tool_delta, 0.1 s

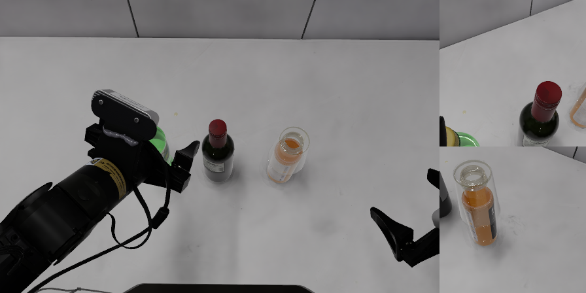R 268 576 140, -44 55 71, 85 0 52, 99. L -77 532 218, 39 62 68, 87 -2 -49, 85. Camera 858, 0 94 35, 100 0 0

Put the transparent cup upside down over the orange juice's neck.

R500500500500500500501 L492486479499503502501
